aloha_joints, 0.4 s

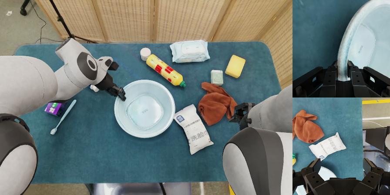R joints -1 -40 -1 -153 -1 113 45, 333 -260 317, 0 0 -100, -100 2 0, 85. L joints 1 30 -4 -116 -38 126 4, 530 114 66, -22 -51 -83, -34 -75 56, 11. Camera 233 -19 837, 37 3 -93, 6 -100 -1
[0.011, 0.516, -0.075, -2.030, -0.661, 2.205, 0.065, 0.13, -0.011, -0.706, -0.016, -2.673, -0.010, 1.972, 0.783, 1.00]

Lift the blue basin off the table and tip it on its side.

[0.015, 0.424, -0.060, -2.044, -0.635, 2.121, 0.012, 0.01, -0.028, -0.628, 0.019, -2.694, 0.012, 2.070, 0.951, 1.00]
